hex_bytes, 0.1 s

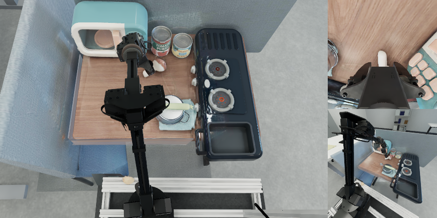R -18 677 429, 21 97 14, -53 -1 85, 45. Camera 732, 5 92 38, 100 -5 0

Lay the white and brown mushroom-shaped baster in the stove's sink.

7F47E884081B8038151AE
